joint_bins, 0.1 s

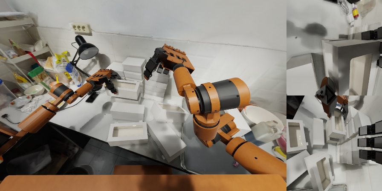R joints 156 -105 -120 -108 -28 94 42, 526 -48 430, -5 50 -87, -58 69 43, 89, tips -130 -40 142, -194 -141 127, -170 -171 125, -146 -198 111. L joints -130 -53 -52 94 -11 -22 130, 682 229 202, -22 -26 -94, 85 41 -32, 96, tips -129 42 142, -197 162 116, -167 187 118, -136 209 108. Torso joints 630. Base. Head 0 45. Camera 89 2 708, 72 -1 -70, 0 -100 0

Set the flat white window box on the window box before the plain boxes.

128 128 128 128 128 128 128 198 128 128 128 128 128 128 128 128 128 128 128 128 133 124 128 119 136 137 125 199 128 128 128 128 128 128 128 128 128 128 128 128 128 128 128 128 128 128
